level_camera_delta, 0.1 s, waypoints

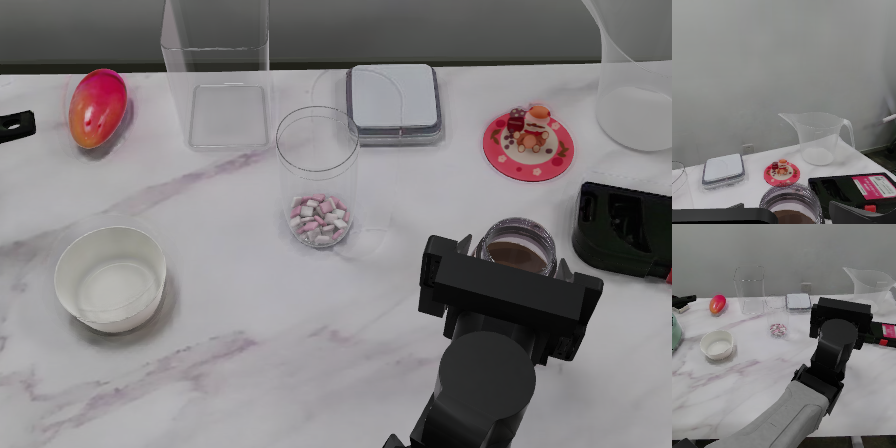R 146 599 391, 32 -3 95, 95 -1 -32, 74. Camera 813, 0 81 58, 100 0 0

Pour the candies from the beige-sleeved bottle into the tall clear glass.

R491506476493498503499
